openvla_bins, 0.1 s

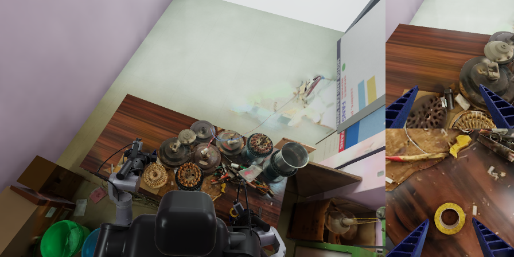R 242 477 1151, -26 -1 96, 87 -45 23, 74. L -258 110 1117, 13 -46 88, 98 18 -5, 103. Camera 1267, 2 -44 -90

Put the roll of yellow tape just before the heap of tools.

128 128 129 128 128 128 182 128 128 128 128 128 128 255
